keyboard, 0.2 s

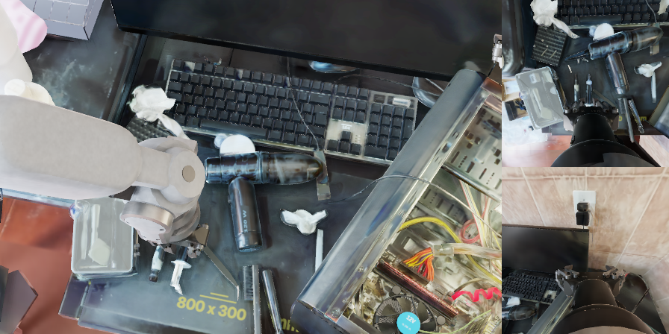R 375 685 490, 4 61 79, 100 -1 -5, 102. L -106 959 276, 0 100 0, 98 0 -21, 26. Camera 975, 0 91 40, 100 0 0

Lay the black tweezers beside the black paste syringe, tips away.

L> d1 r21 e5
